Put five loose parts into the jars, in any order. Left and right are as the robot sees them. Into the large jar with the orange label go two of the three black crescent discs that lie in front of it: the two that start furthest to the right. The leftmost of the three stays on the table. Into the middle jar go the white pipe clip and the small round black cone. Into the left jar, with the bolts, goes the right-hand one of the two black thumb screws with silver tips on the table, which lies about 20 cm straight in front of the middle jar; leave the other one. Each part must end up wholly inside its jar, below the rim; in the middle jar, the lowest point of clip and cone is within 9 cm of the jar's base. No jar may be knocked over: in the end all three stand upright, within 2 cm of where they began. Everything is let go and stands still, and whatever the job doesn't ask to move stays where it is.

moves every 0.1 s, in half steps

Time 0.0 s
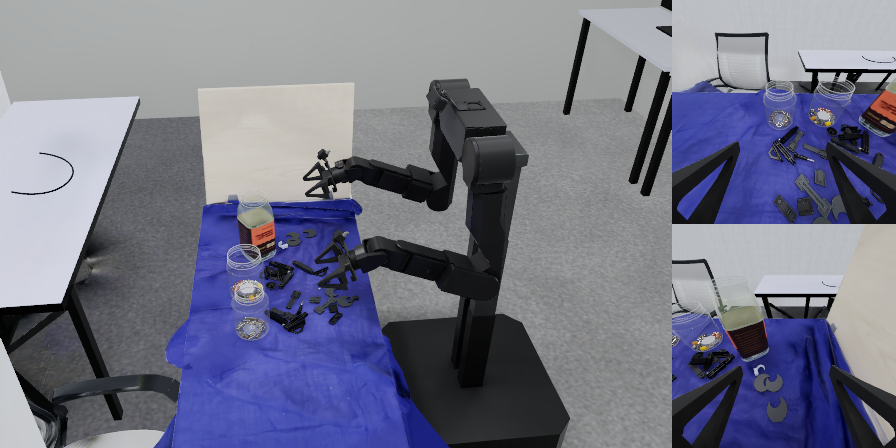C534 R477768700407534488487499599099e591781726 L491769586407535489488500599099e608781588

L489508511500502500460
R500496500 L477516523499504498460
R500494500 L465534540499514488460
R498496501 L452534552498526484460
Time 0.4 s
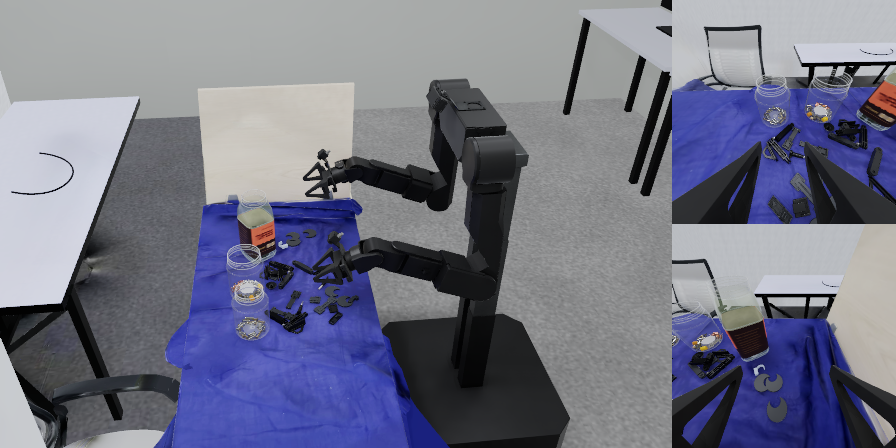C534 R477768700407534488487499599099e591781726 L488773591408539494494501600041e605781588

L448530548494532482460
L455532537490534480472
L460532526487532483492
L461532525485532484500
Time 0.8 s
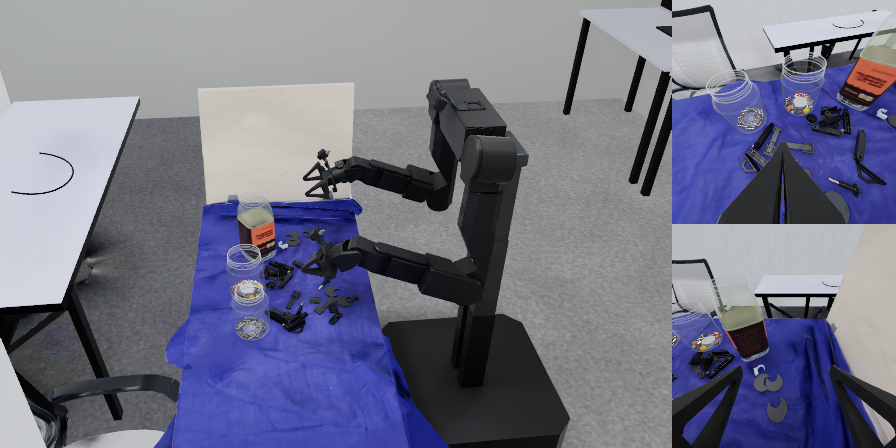C534 R477768700407534488487499599099e591781726 L479778601414550513519506598000e594779581

L465532527485532484505
L467528520483532485500
L469528519482532486500
L468528514480530487505
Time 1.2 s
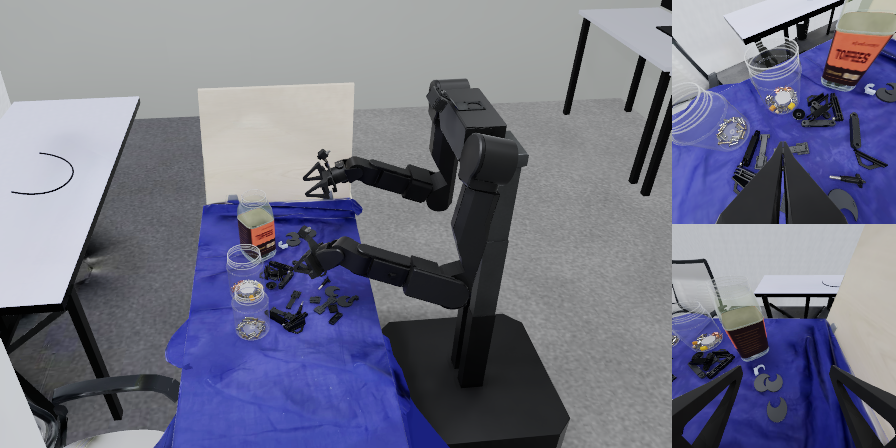C534 R477768700407534488487499599099e591781726 L473783608424559527542514589001e582774573

L469528516481532489505
L469528516480532490500
L470528513480530493500
L470526513478530494500
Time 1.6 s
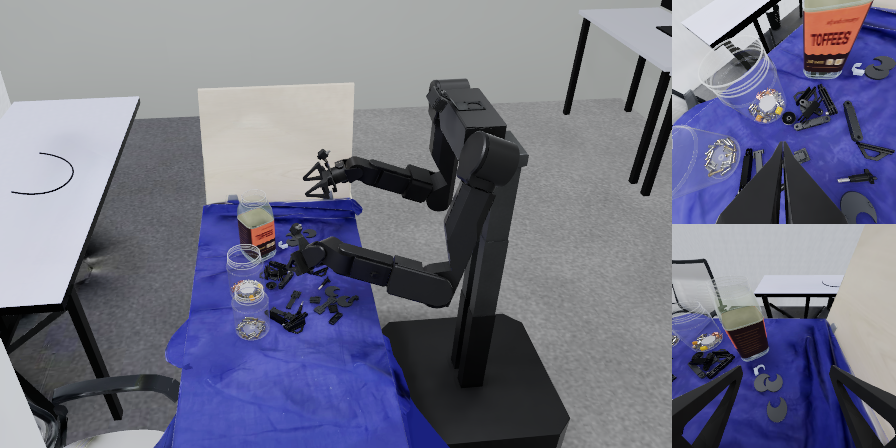C534 R477768700407534488487499599099e591781726 L468787615434566537564522574001e570768569

L470530513476530496500
L466530511476530498500
L464532512477530500500
L461534512476528501500
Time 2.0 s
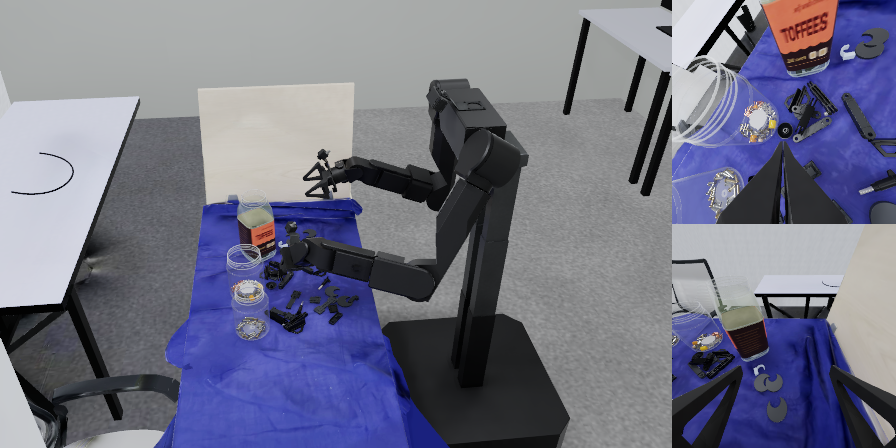C534 R477768700407534488487499599099e591781726 L462792621442570541578533553001e558760567

L463540514476528501500
L465540520481526502500
L478530514489516499500
L487530515493510498500
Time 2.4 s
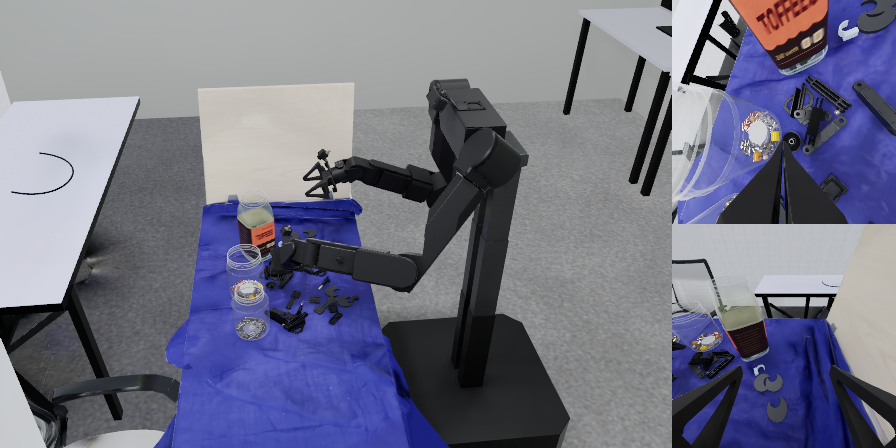C534 R477768700407534488487499599099e591781726 L456797625447573542584540536001e548753569

L489532511493508500500
L489532509494506499500
L490516507
L491512502
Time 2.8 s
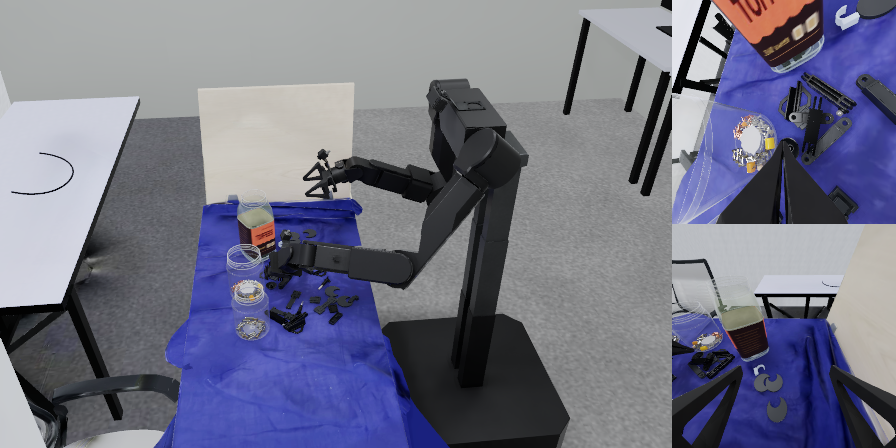C534 R477768700407534488487499599099e591781726 L455802626448574543585541532001e545752571

L491512502
L492516503
L494516505
L492514503
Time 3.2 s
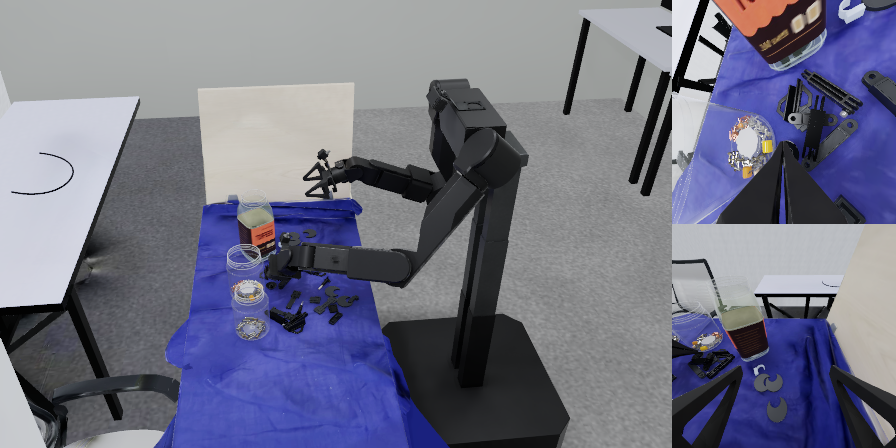C534 R477768700407534488487499599099e591781726 L454805627448574543585541532001e544752572

L492512503
L493508500
L496502501
hold
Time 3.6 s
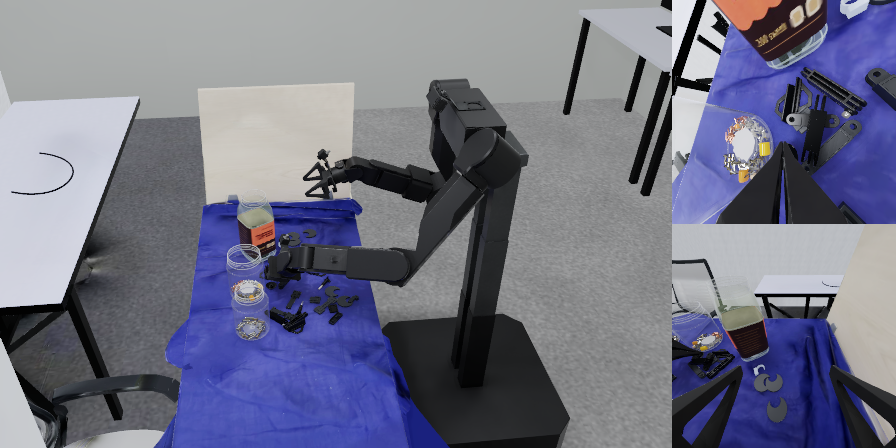C534 R477768700407534488487499599099e591781726 L454807627448574543585541532001e544752573

L496498501
L496498501
L496498501
hold
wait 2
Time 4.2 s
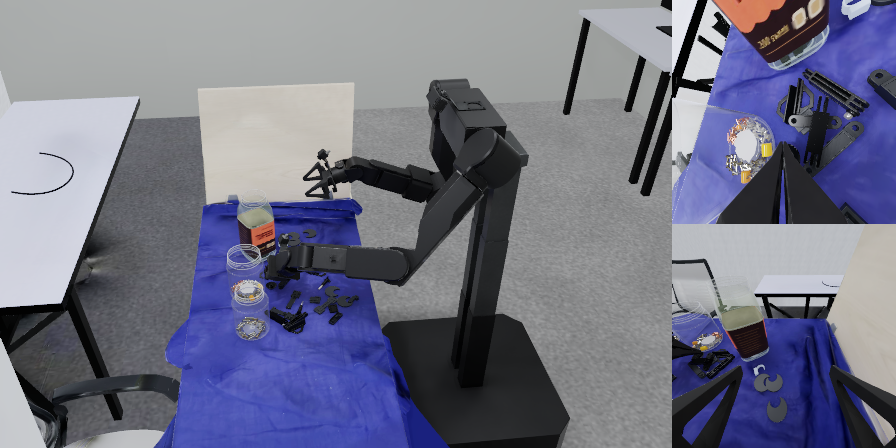C534 R477768700407534488487499599099e591781726 L453807627448574543585541532001e543751573

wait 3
L500502500502500499500
L499506498504500499500
L498508497507500500500
L499510496507500500500
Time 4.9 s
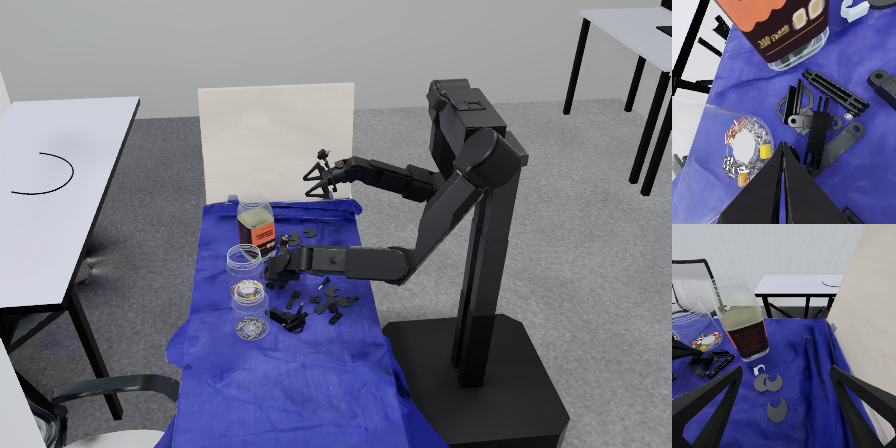C534 R477768700407534488487499599099e591781726 L453807627448573546586540533001e543751573

L499510496
L501508494504498499500
L500506497506498501500
L500506497507498500500
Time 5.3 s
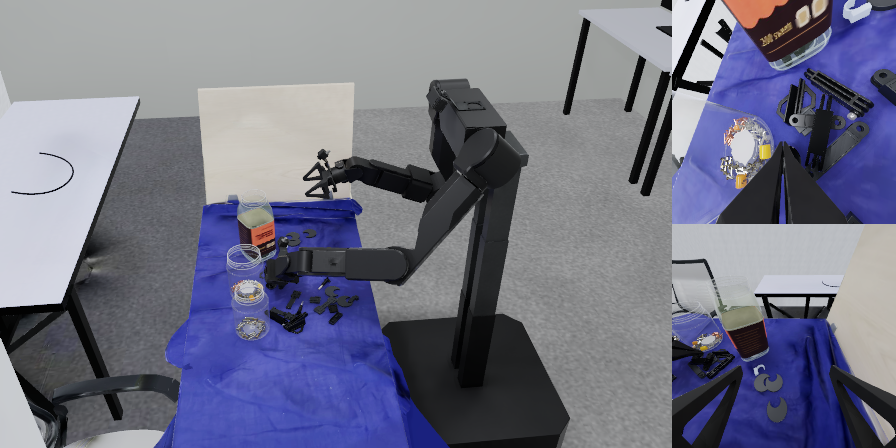C534 R477768700407534488487499599099e591781726 L452808627448571548585540535001e543751573

L503510498506500498500
L502510496506500498500
L502506496
L500504497504498499500
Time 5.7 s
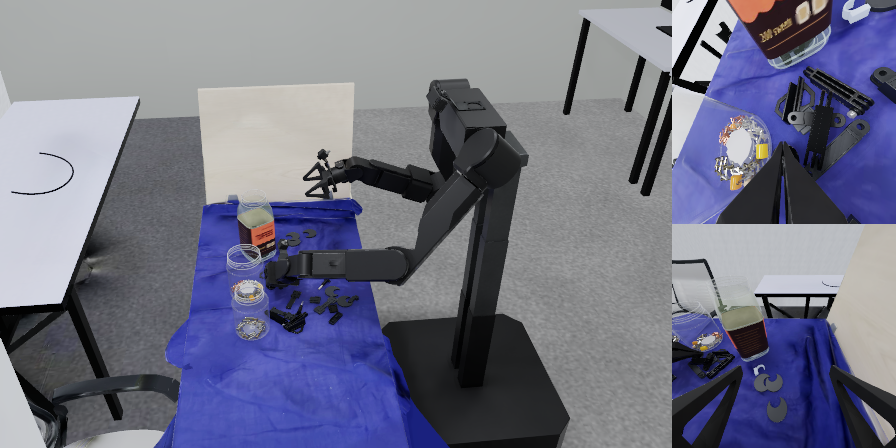C534 R477768700407534488487499599099e591781726 L453810627448570550585538536001e543751573

L500504500
L500506497506500501500
L502504499507500500500
L502506496
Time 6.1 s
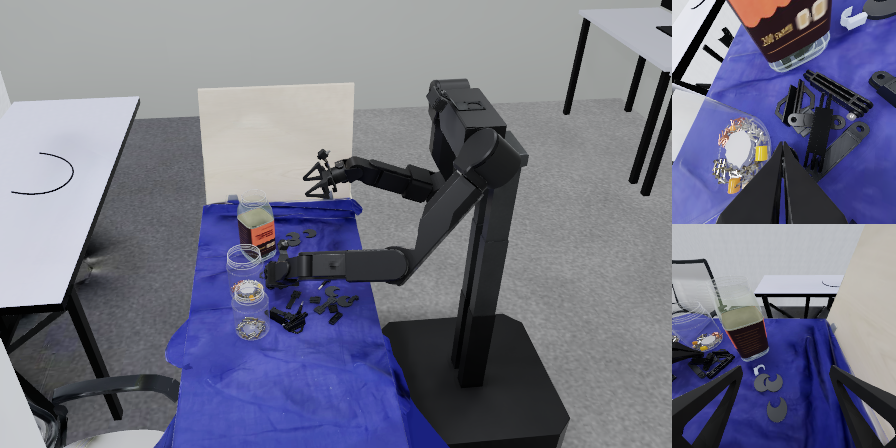C534 R477768700407534488487499599099e591781726 L452810627448567552585537537001e543751573

L502506496504498499500
L502506496
L504508495504498499500
L504508495
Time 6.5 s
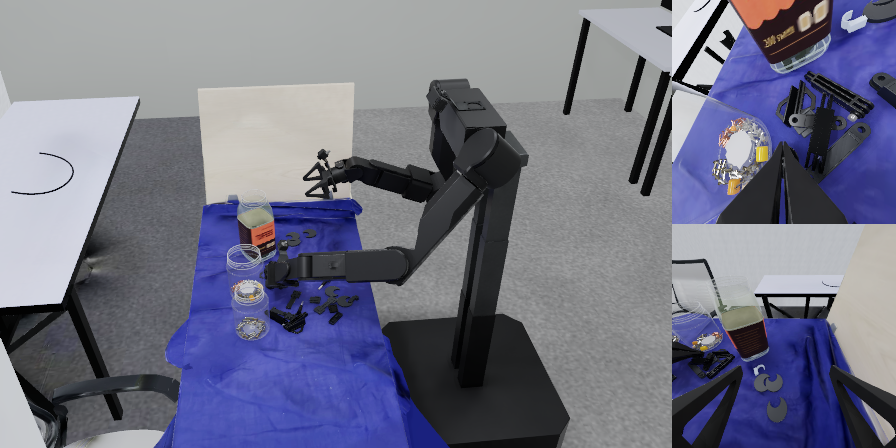C534 R477768700407534488487499599099e591781726 L452810627447566554585537537001e543751573

L504510495503498498500
L504510495505498496500
L505510496
L505510496504498499500
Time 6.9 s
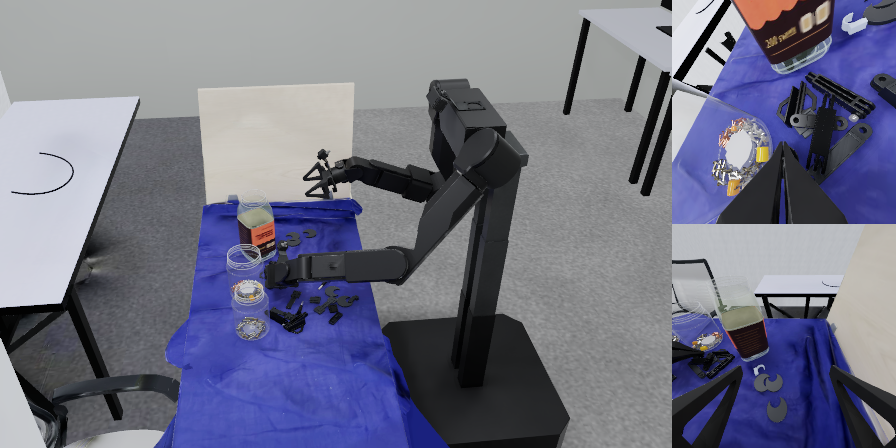C534 R477768700407534488487499599099e591781726 L452810627447565555585537538001e542751573

L504506495
L504504495
L502504496
L502504496
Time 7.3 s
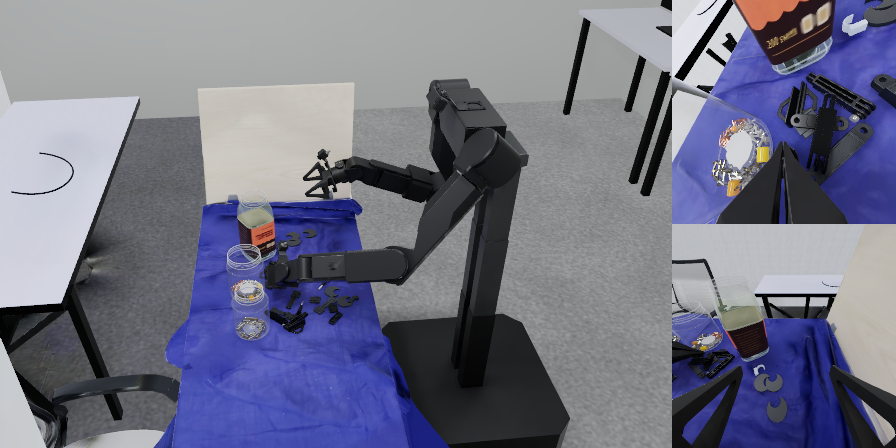C534 R477768700407534488487499599099e591781726 L452810627447564555585536539001e542751573

L502504496
L503504498
L502504499
hold
L503504500
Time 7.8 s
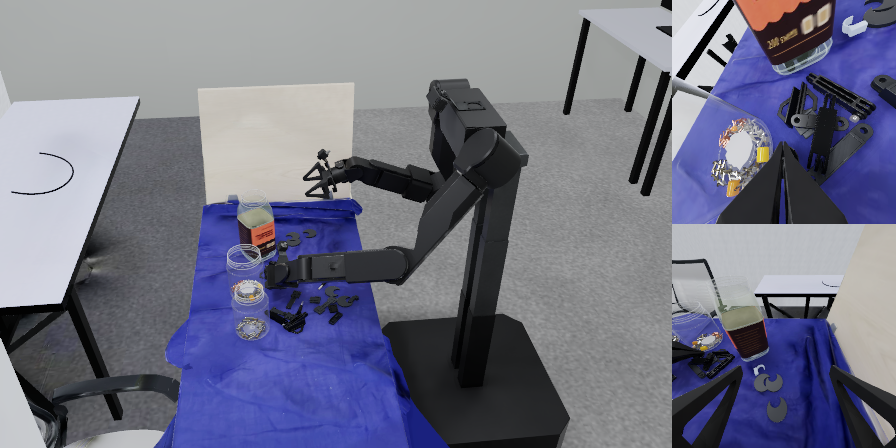C534 R477768700407534488487499599099e591781726 L452810627447564556585536539001e542751573

L503504498
L503502500
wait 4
L503502500496500498500
L503504498492500496500
L503502498490500497500
L504502495488500497500
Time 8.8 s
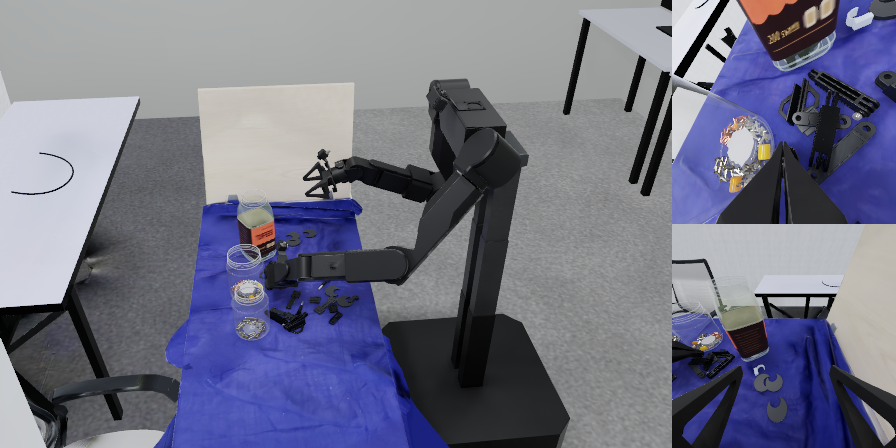C534 R477768700407534488487499599099e591781726 L452810626447567552585537538001e543751573

L505504494486500495500
L505506491484498495500
L507506487480498493500
L511506484480498493500
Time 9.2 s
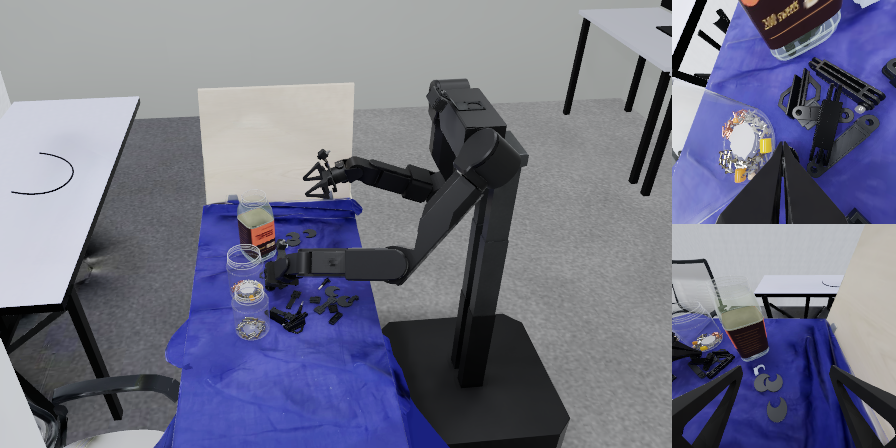C534 R477768700407534488487499599099e591781726 L452810625448574542585539536001e543751573

L511508481480498493500
L513508480478498491500
L514508479478498491500
L514508479478498491500
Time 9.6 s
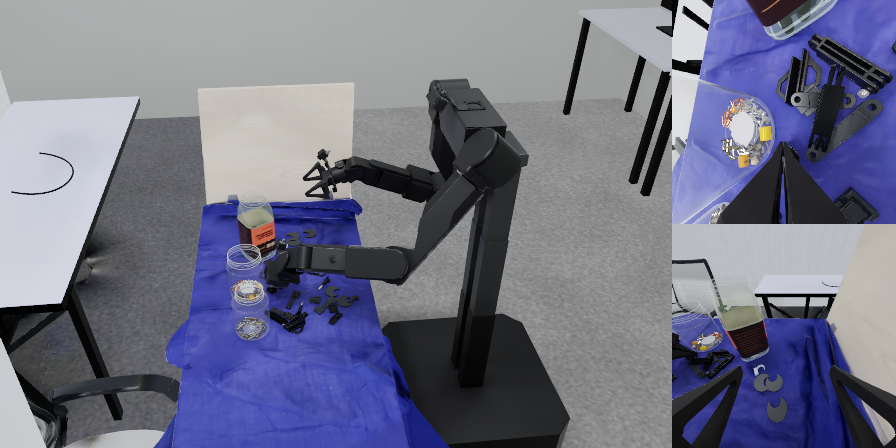C534 R477768700407534488487499599099e591781726 L454810621451582530586540532001e543751573

L514508476478498491500
L514510476481498492500
L512504483484500495500
L512500486485500497500
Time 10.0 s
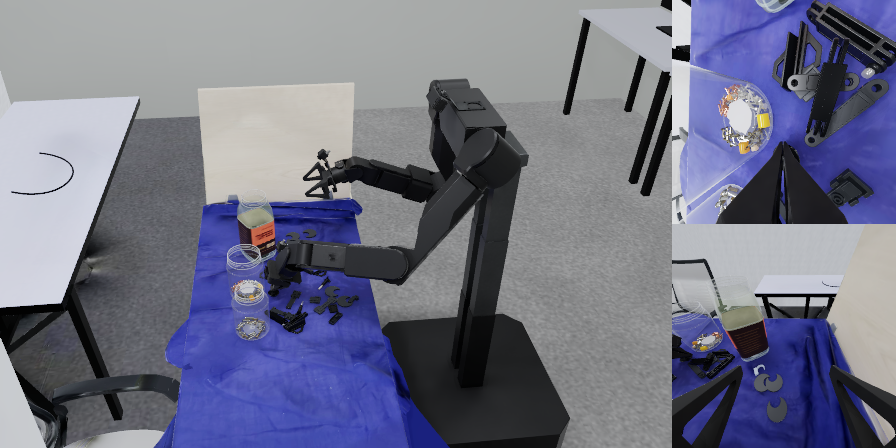C534 R477768700407534488487499599099e591781726 L455810618453587518587540529001e543751573

L508488491484502499500
L506478498486502501500
L501474502494500502500
L495470506506500501500
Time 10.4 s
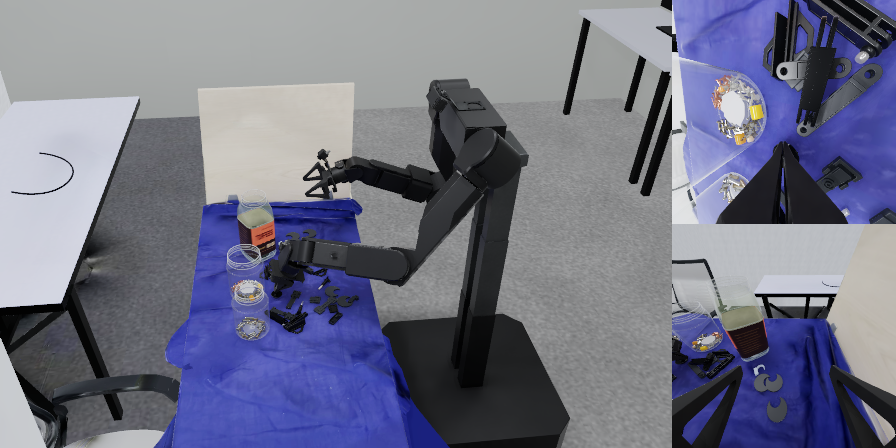C534 R477768700407534488487499599099e591781726 L458810617456589512588540527001e543752574

L491472502516494498540
L488472494522488496540
L489480486528486494533
L491490479531484491514
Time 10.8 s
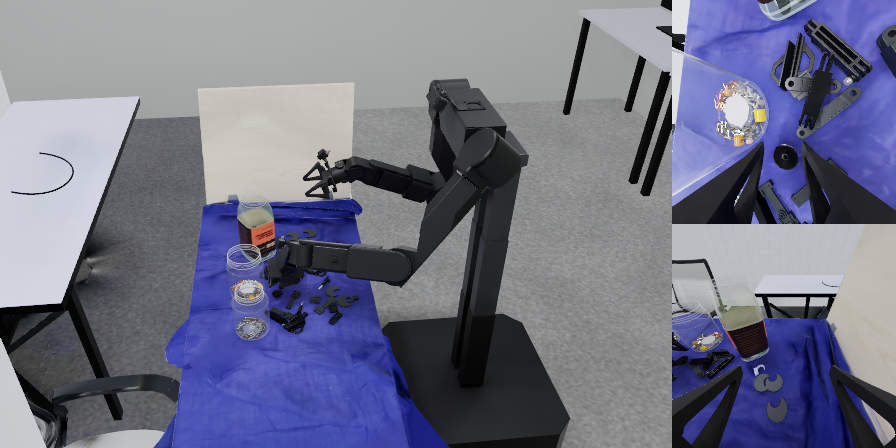C534 R477768700407534488487499599099e591781726 L458807618459588523588531537043e544753573

L494494472533482490505
L494490472532482493500
L495486474535484496500
L494484476536484498500
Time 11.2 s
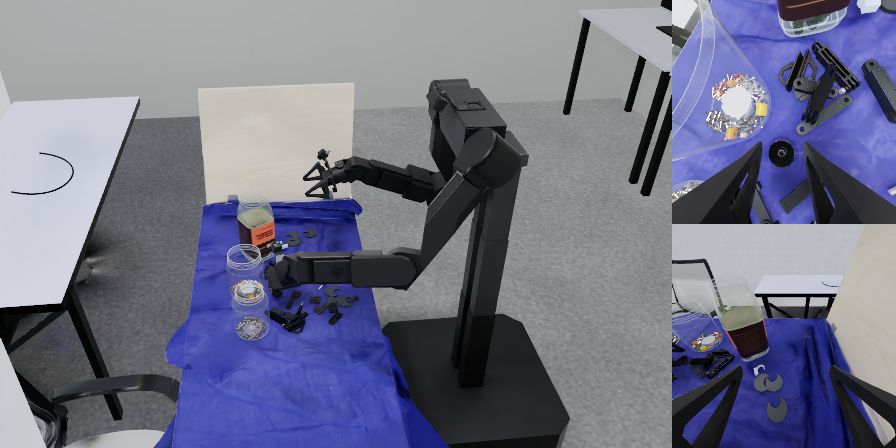C534 R477768700407534488487499599099e591781726 L459807616462583541585514551047e547754571

L495486474533486500500
L496486475532488503500
L495494481521492501500
L491504485511494501500
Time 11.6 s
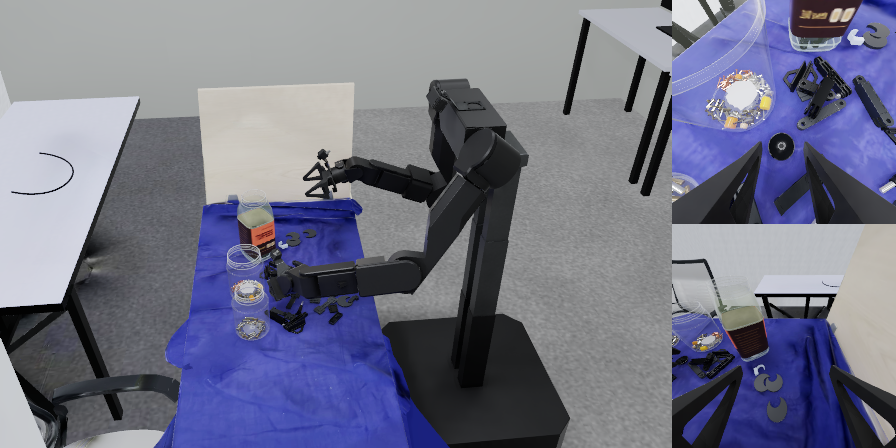C534 R477768700407534488487499599099e591781726 L460808614458572556580500560047e551756569

L487496493
L490490493
L486484495
L486482495
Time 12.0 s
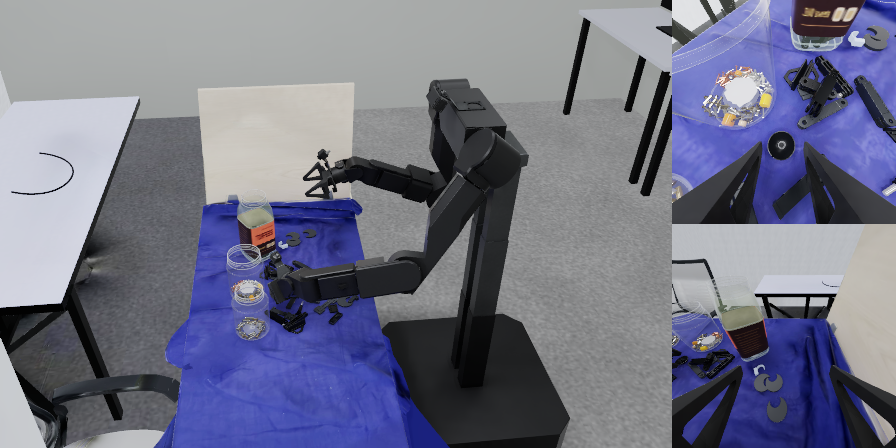C534 R477768700407534488487499599099e591781726 L460809613458571557580498560047e551756569

L486482495
L486482495
L488484497
L493490498
L493492498
L493492498
L493492498
L494492499
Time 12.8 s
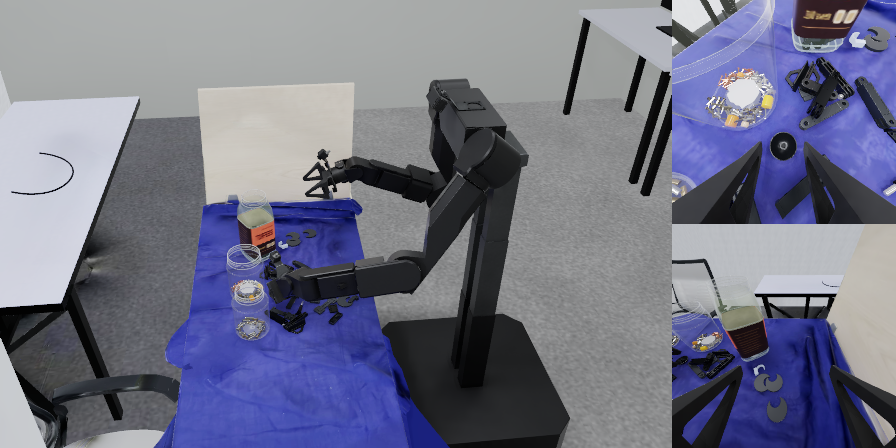C534 R477768700407534488487499599099e591781726 L460808613458571557580499560047e550755569

hold
hold
hold
L498508504
L497516510
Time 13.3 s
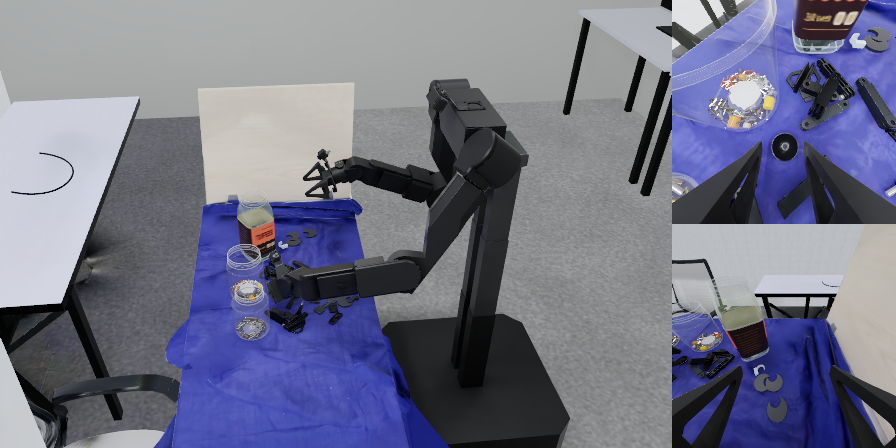C534 R477768700407534488487499599099e591781726 L459808613457570557580500561047e550755569

L497520512
L499524516
L501522517
L501518522
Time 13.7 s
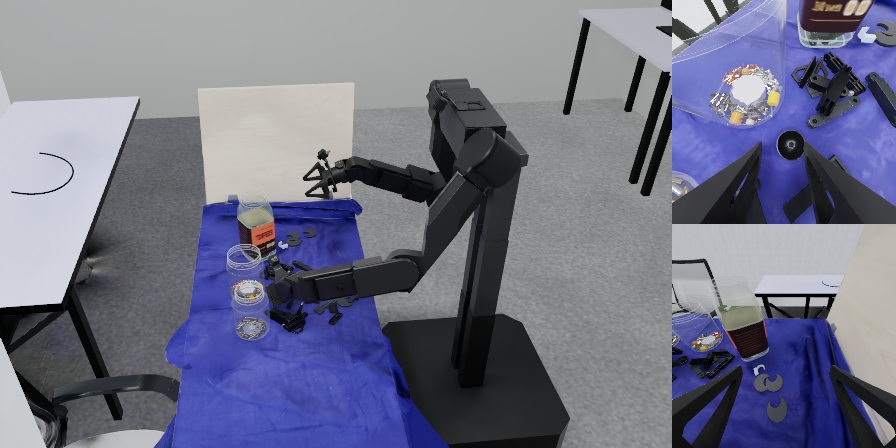C534 R477768700407534488487499599099e591781726 L458810612456570556579501561047e549754569

L503512523500502497494
L504512522500502497494
L506512521500502497488
L505510519500502497488
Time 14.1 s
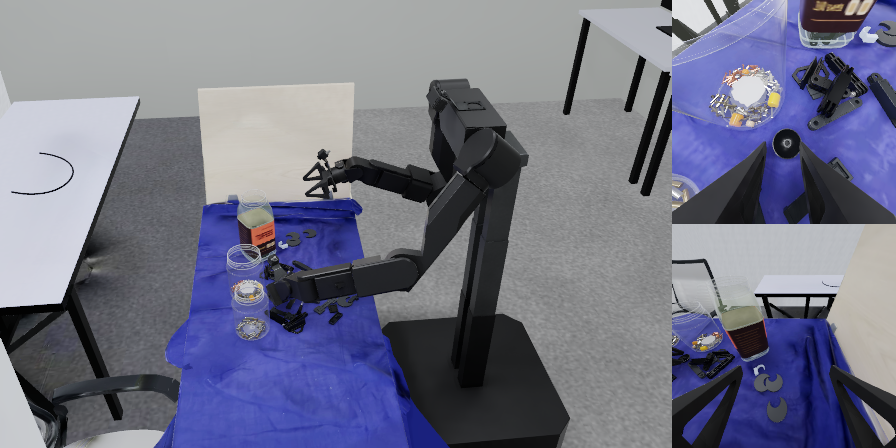C534 R477768700407534488487499599099e591781726 L458811612456571556579501561034e548754569

L506510521500502497488
L506510521502502496488
L505508516502502499488
L503508508502502499488
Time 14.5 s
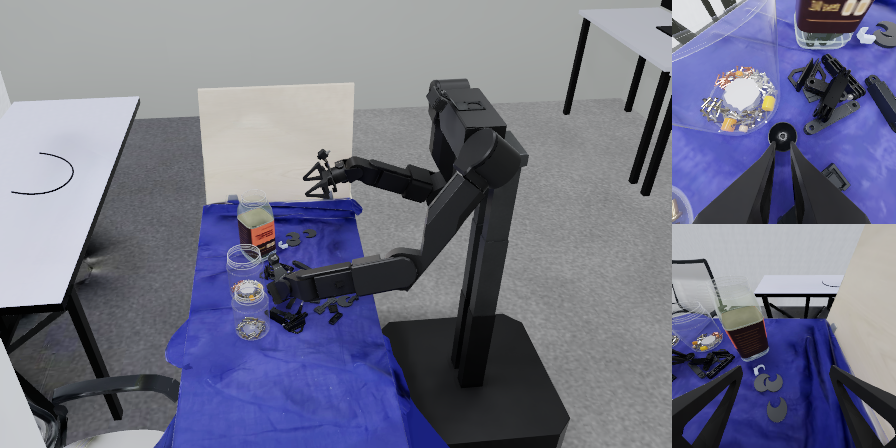C534 R477768700407534488487499599099e591781726 L458811614457571556579500561015e548754570

L504504502502502499491
L502504499499500498495
hold
hold
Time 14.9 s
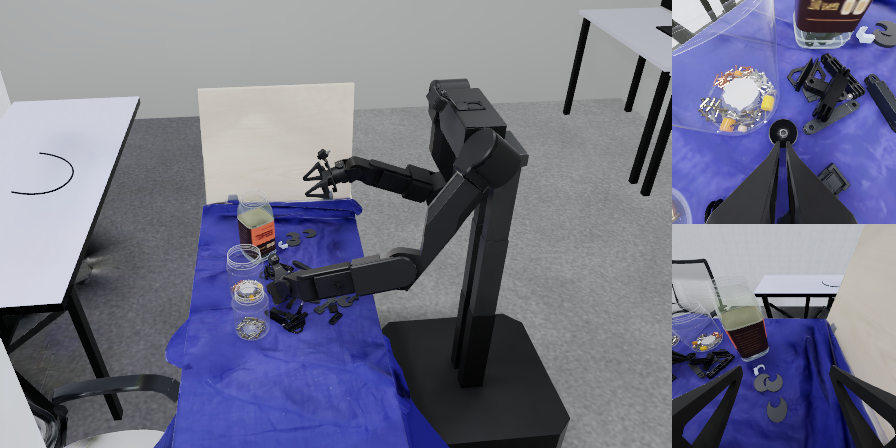C534 R477768700407534488487499599099e591781726 L458812614457571556580500560007e548754570

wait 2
L504492499
L506484495
L505458494
L504440492
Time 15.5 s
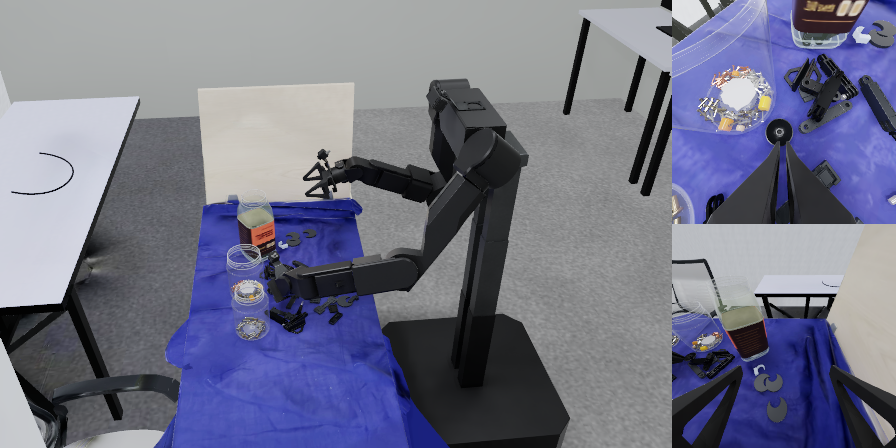C534 R477768700407534488487499599099e591781726 L459810615460573555580499560007e548755570

L499432486503500508500
L497432477502498509500
L499454478500498507500
L500476487
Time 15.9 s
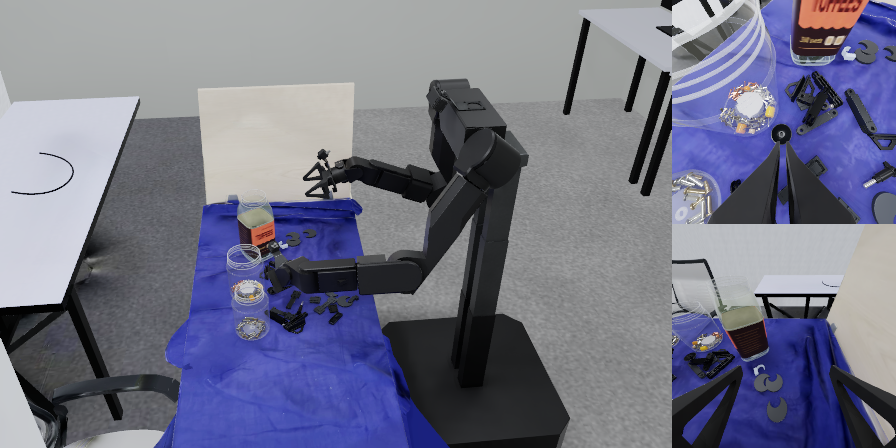C534 R477768700407534488487499599099e591781726 L459800614458572556580500560007e551756569

L501490489
L501490489
L501490489
L501492489
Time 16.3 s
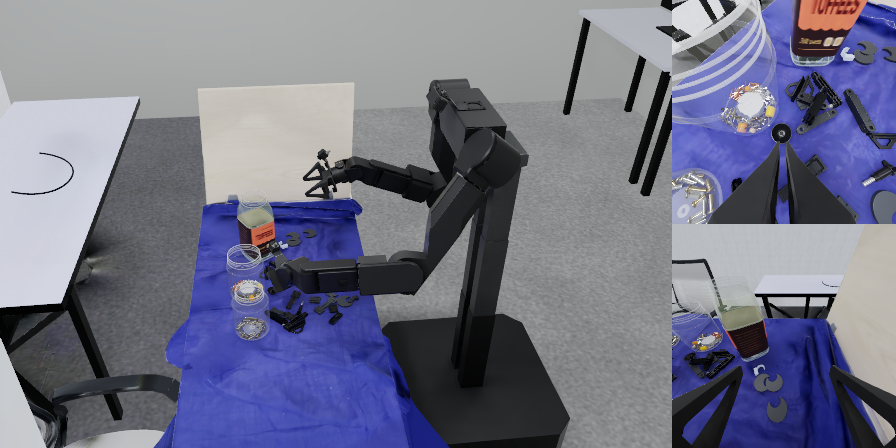C534 R477768700407534488487499599099e591781726 L459800613458571556580500560007e552756568

L500494493
L500496497
hold
hold
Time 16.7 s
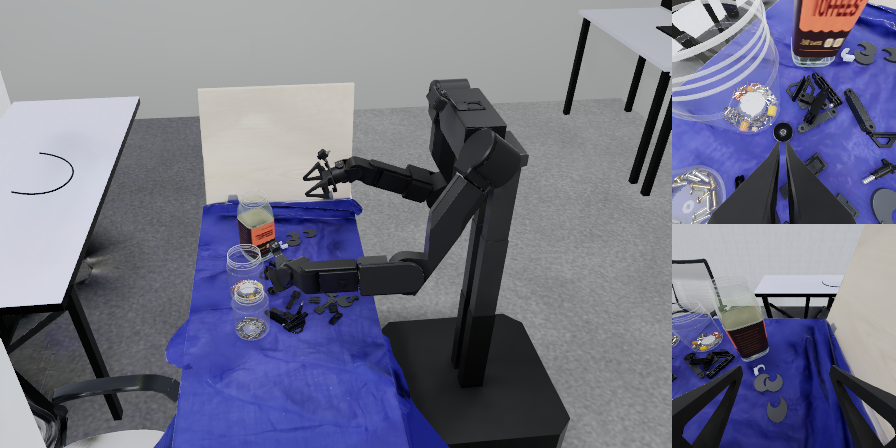C534 R477768700407534488487499599099e591781726 L459799613457571556580501560007e552756568

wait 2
L495506506
L489514516
L487520520492504503500
L490528523484506505500
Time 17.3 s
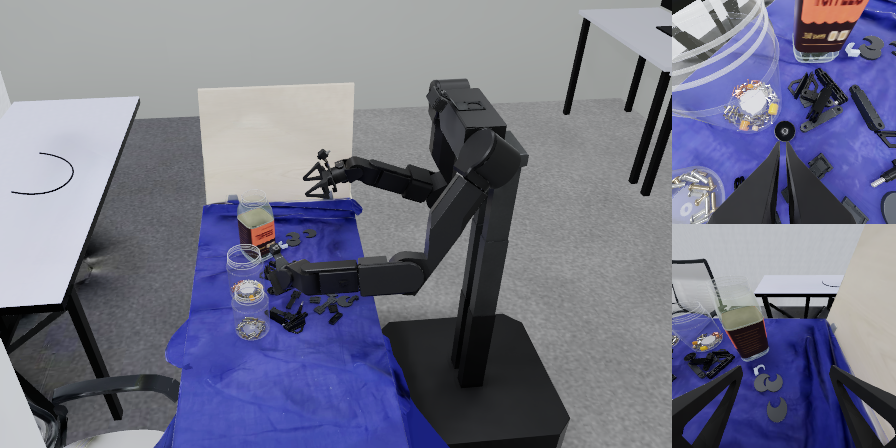C534 R477768700407534488487499599099e591781726 L459802613456572554580504560007e552756568

L487518533480510510500
L482510539479514516500
L484498535487512513500
L486492534490510510500
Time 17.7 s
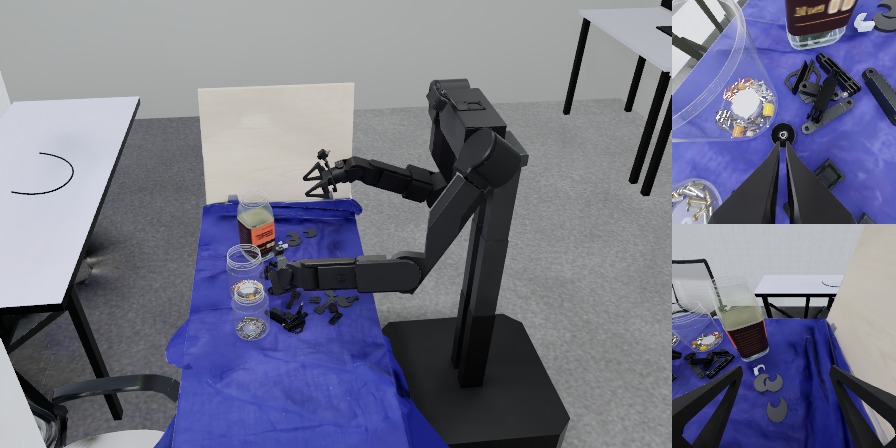C534 R477768700407534488487499599099e591781726 L458807615454575548582516554007e550756569

L482492529490508513500
L484496532491508512500
L486496534493508508500
L486498534496506505500
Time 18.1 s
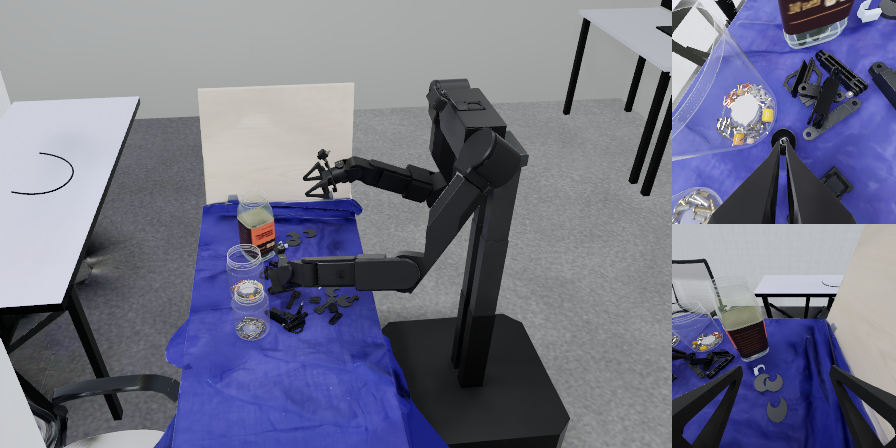C534 R477768700407534488487499599099e591781726 L457807617451574546583523551007e549755570

L483496531498504504500
L486500524
L489504516
L494504512
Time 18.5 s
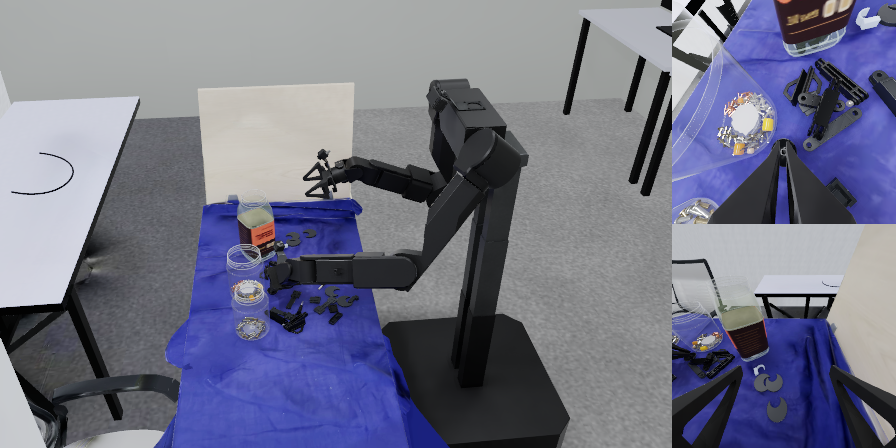C534 R477768700407534488487499599099e591781726 L455807620450573547583524550007e548755571

L494502512
L493500513
L493500510
L496498505
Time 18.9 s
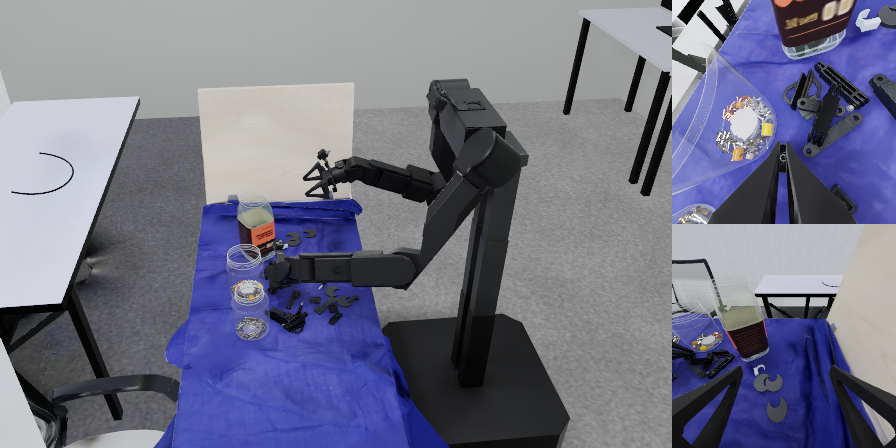C534 R477768700407534488487499599099e591781726 L454807621451574547583525549007e547755572

hold
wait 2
L500508497503498500495
L499516496507498500495
L504522495509498498500
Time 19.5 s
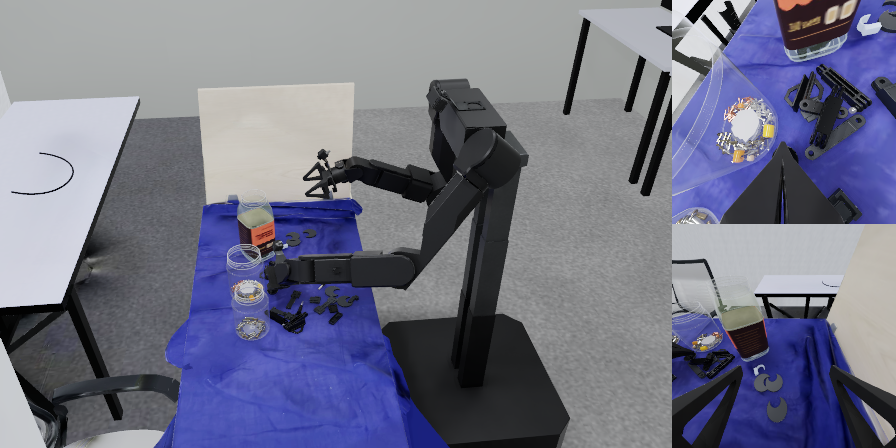C534 R477768700407534488487499599099e591781726 L454808621450571549583524551000e547754572

L505522494507498500500
L503514498507498500500
L505516496506498498500
L504514495506498498500
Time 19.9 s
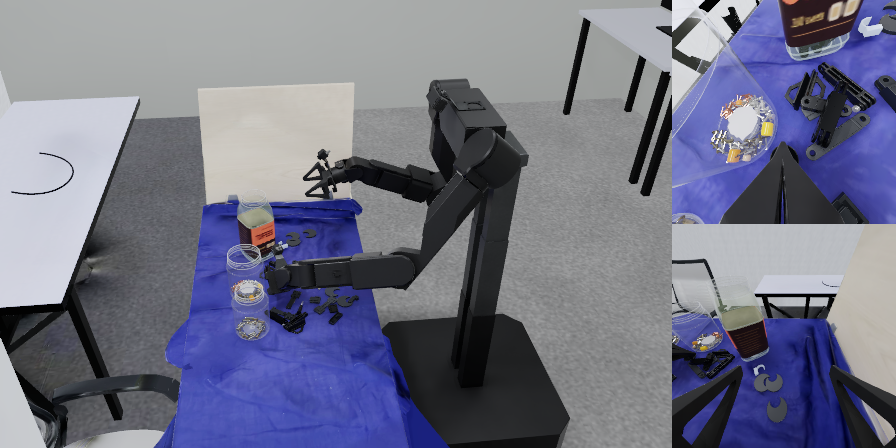C534 R477768700407534488487499599099e591781726 L454810621449568552582522553000e547754572

L505512496
L506510495498498497500
L507512492496498495500
L505508491494500495500
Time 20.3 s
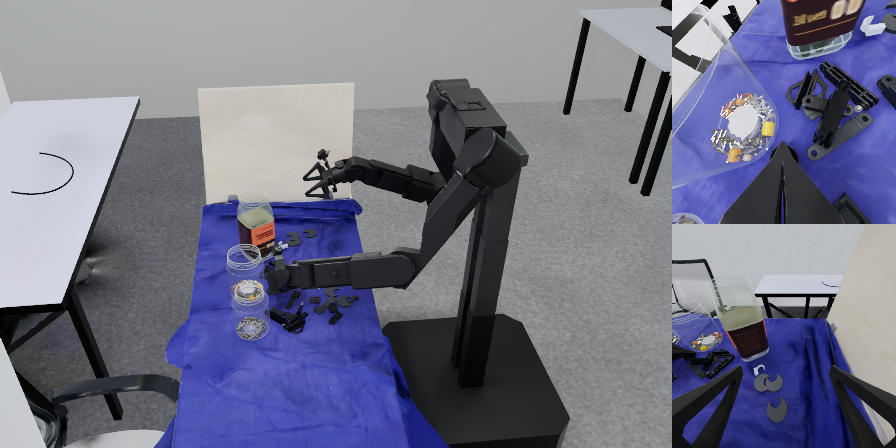C534 R477768700407534488487499599099e591781726 L453810620449569551582522553000e546754572

L506506488491500495500
L509508485487498493500
L513510485485498494500
L515510486484498492500
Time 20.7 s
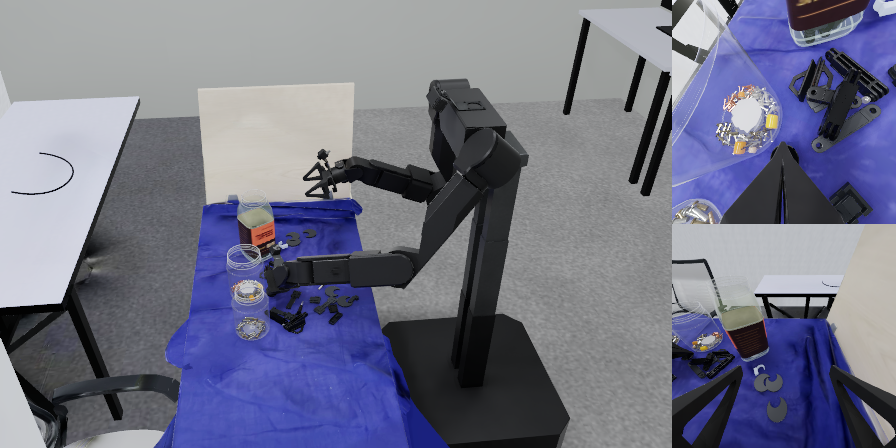C534 R477768700407534488487499599099e591781726 L453810618451576542582524552000e546754572

L517510482483498491500
L519510483484498492500
L520512480484500492500
L519508485487500493500
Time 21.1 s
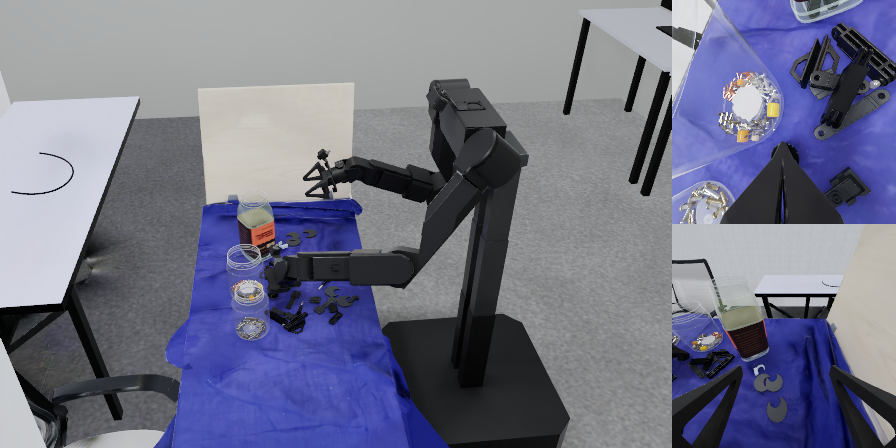C534 R477768700407534488487499599099e591781726 L455810614454583532583527549000e546754572

L517504489488500494500
L513492497490502497500
L513484500490504500500
L508480504497502502500
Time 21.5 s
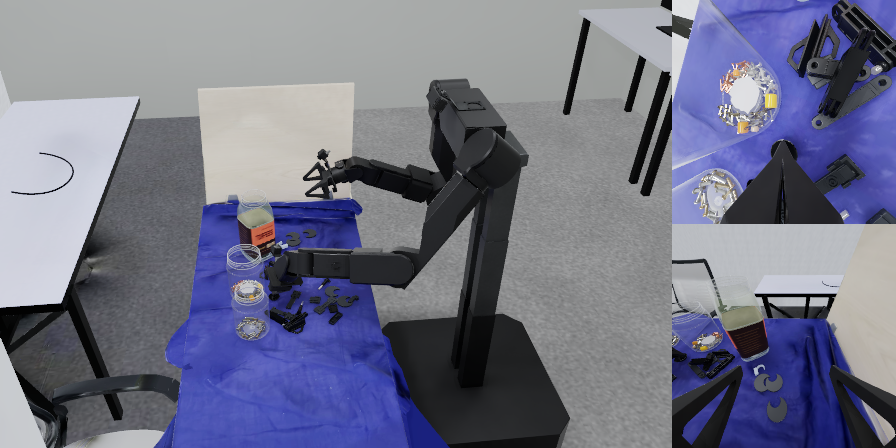C534 R477768700407534488487499599099e591781726 L456809613457587524584529546000e546754572

L504478505504500502500
L504484502515494496540
L503488498524490494540
L504496492531486494540
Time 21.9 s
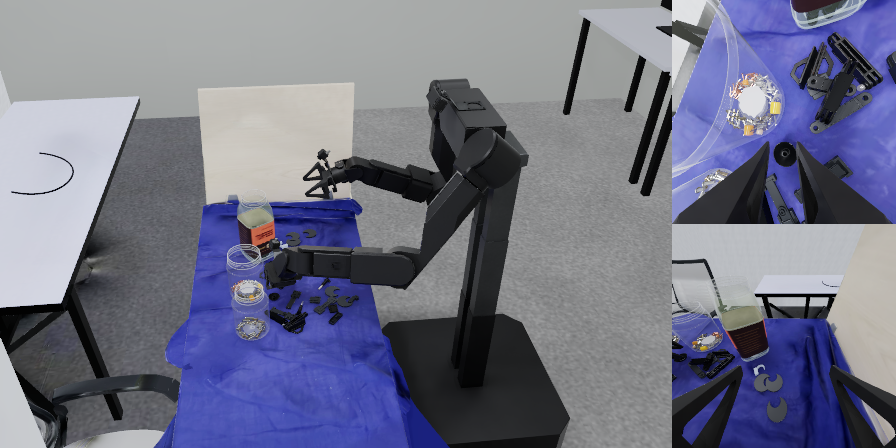C534 R477768700407534488487499599099e591781726 L456804615456584532582523552037e547755572

L509510485537484492522
L514522482532486493509
L516526475525488493500
L516522475516492495500
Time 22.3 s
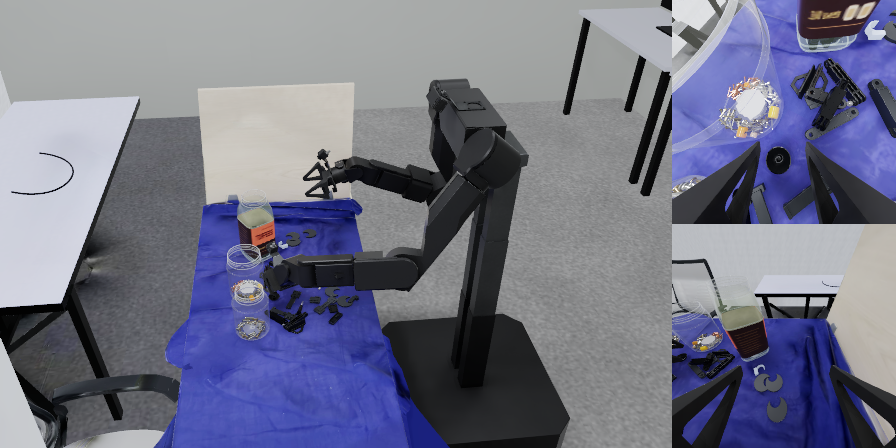C534 R477768700407534488487499599099e591781726 L456806615456577546579509561052e549756572

L514518472508494497500
L512512476503496498500
L511510481
L508508484
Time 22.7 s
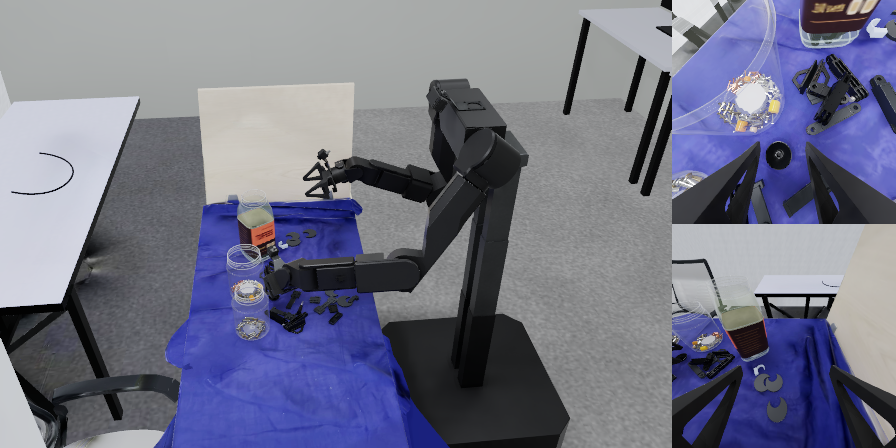C534 R477768700407534488487499599099e591781726 L457807614456577546578508562052e550757571

L508506484
L508506484
L508506484
L506506485
L504502495
